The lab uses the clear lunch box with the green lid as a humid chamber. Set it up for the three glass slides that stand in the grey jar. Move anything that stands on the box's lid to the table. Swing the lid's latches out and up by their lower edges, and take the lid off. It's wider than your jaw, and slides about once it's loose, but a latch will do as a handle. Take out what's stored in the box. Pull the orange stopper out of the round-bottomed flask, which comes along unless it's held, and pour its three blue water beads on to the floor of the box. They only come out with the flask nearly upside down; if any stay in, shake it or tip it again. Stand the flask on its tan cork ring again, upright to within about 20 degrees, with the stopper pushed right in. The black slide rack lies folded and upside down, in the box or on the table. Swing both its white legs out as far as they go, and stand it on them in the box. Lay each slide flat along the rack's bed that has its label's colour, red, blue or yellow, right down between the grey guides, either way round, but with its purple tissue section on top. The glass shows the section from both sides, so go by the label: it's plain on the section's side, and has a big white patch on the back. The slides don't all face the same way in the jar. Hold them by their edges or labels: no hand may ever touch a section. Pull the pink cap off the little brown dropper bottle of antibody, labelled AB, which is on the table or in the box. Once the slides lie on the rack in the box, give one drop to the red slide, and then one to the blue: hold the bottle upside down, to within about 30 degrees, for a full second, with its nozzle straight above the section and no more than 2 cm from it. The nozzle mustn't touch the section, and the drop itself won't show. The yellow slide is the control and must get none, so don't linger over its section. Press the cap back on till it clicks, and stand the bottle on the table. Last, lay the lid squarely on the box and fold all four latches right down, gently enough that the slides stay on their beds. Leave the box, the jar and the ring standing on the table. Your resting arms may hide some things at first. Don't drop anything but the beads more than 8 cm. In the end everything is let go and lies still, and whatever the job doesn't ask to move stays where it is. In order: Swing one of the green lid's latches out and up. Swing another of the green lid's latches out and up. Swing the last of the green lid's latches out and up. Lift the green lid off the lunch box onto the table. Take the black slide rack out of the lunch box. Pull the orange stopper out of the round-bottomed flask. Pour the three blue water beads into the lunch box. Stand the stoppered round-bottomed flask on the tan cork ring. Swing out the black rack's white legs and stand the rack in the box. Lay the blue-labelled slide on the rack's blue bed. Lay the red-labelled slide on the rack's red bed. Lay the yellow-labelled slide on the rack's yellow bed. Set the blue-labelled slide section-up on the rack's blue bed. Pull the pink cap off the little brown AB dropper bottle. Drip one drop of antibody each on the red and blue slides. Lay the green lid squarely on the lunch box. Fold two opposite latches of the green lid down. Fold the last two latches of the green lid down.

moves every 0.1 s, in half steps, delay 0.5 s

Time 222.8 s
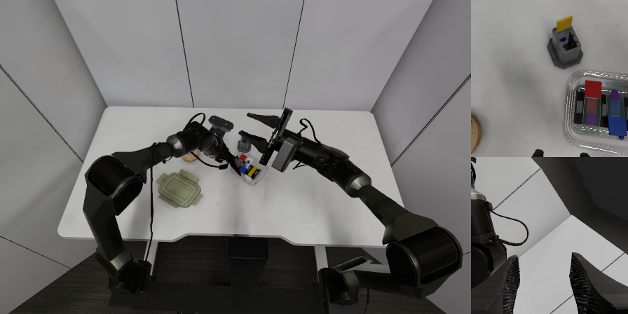C556 R505625361409479536539424552038 L488701387520590538586502450023

R507478550493514520500 L437466475500488498500
R507478558491518524500 L424462470500486498500
R508482544495514518500 L443470479500490496500
R510486544495516516500 L445474473502490496500
R510490548493516518500 L438474465502488498500
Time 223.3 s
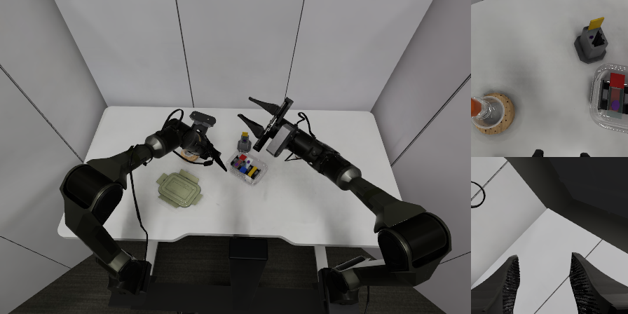C556 R505621370417469546553432551038 L477694386519590540590501456023

R511492556491520520500 L428470460502486498500
R510490542493516516500 L446474471500488498500
R512494543493516514500 L448480465500488498500
R512498547491516516500 L442482457502488496500
R513504555487520519500 L433480447502486496500
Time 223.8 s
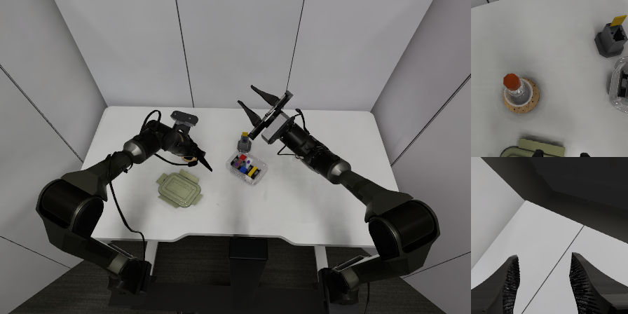C556 R506620380426463556566443549038 L464688381517589543593501462023

R513518565483524519500 L435482447502486496500
R516526571481528521500 L443484449502486498500
R513518553485522517500 L462490462500490498500
R513526549485522515500 L481494479
R513532551483522515500 L493498490
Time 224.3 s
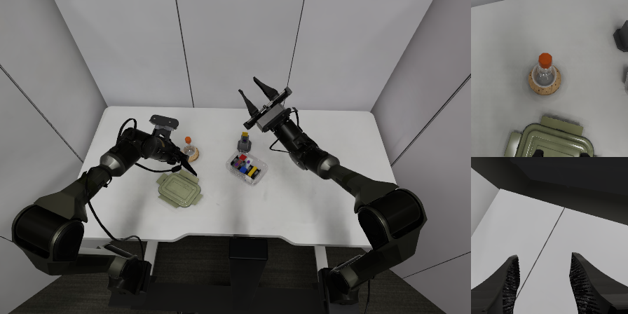C556 R507622391437460567577455545038 L452683374514587547595501470023

R510526544487518513500 L498498492
R512536543483520513500 L500498492
R512544543481522513500 L500498494
R508538536483518511500 L500498496
R510548534481520511500
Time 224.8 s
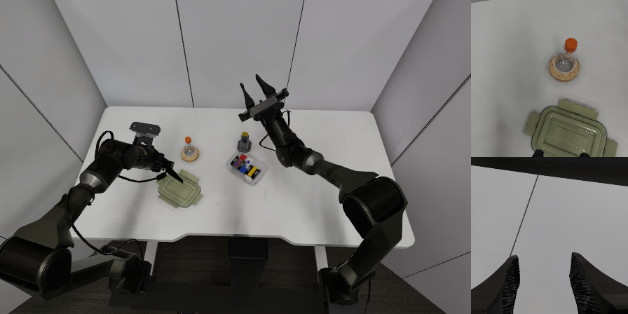C556 R509630403453465581588470537038 L443681368511587549597501476023

R508554534479520511500
R506548530480518509500
R505556526478518509500
R505560524478518509500
R503556520480518507500
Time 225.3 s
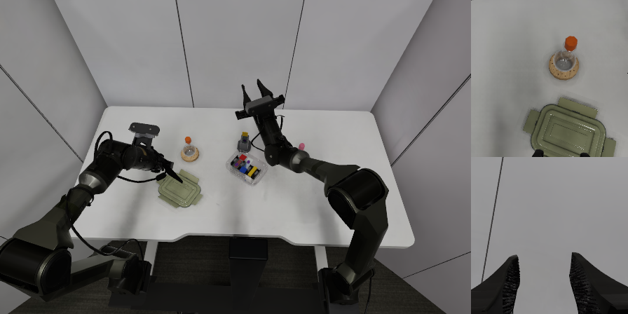C556 R511641412468475591594482528038 L443681367511587548597500477023

R503562516478518507500
R501566514476518507500
R499566512476516507500
R498570506476516507500
R496572502476514505500
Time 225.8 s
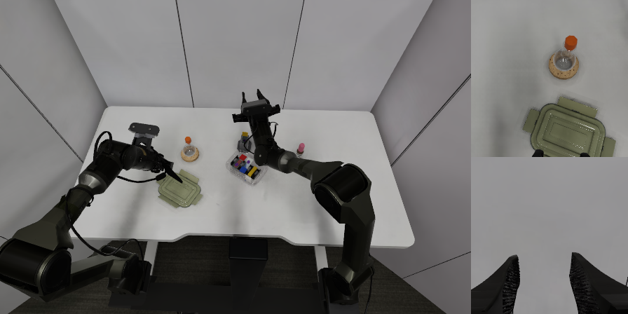C556 R512656418481490598598491518038 L443681367511587548597500477023

R496570500476514505500
R494572496476514505500
R492574494476514505500
R491576490476514505500
R494548494484508505500
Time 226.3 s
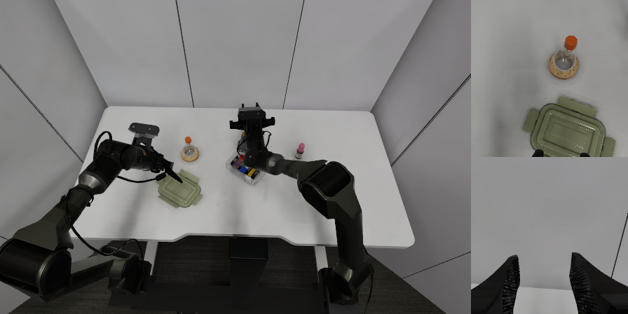C556 R512673420493507600600497507038 L443681367511587548597500477023

R491542490484508505500
R491540490484508505500
R489542489484508503500
R489540489486506503500
R492528492490504503500
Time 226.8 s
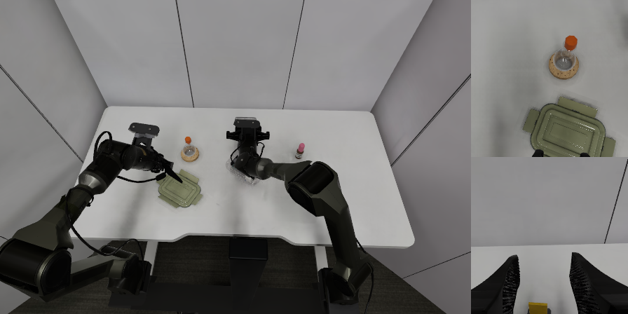C556 R512691418503526597600501497038 L443681367511587548597500477023

R492518494492502502500
R492512496494502502500
R492508496
R494506496496502502500
R494506496
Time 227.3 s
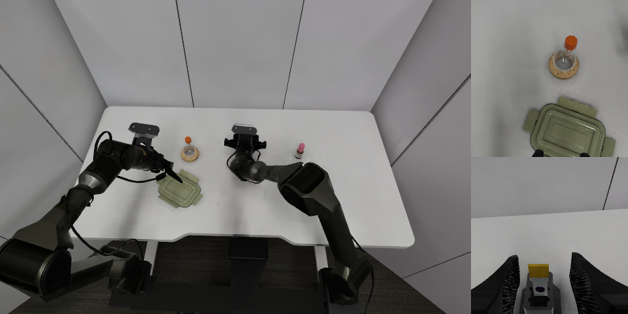C556 R511703416508537593600502491038 L443681367511587548597500477023

R494504496496502502500
R492506498
R492500498
R494494500
R494490502
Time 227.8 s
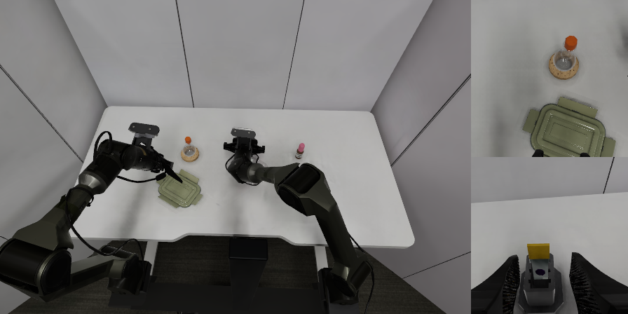C556 R510707414510542590599502488038 L443681367511587548597500477023

R496488502
R496488504
R496488504
R496488502
R496490502
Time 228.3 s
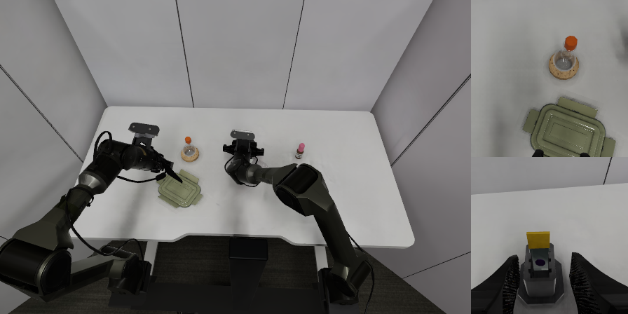C556 R510710413511544589599502487038 L443681367511587548597500477023

R498492502
R498494502
R500496500
R500496500
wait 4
R499506514498502500500
R497512526
R497516528
